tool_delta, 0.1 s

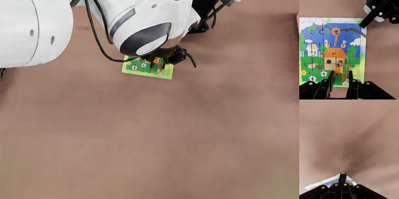R 93 848 502, -45 83 -34, 70 10 -71, 0. L 33 838 402, -4 100 3, 99 4 -14, 30. Camera 866, 1 94 33, 100 -1 0

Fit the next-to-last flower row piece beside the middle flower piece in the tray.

R500500500500500500501 L501501503500500500490
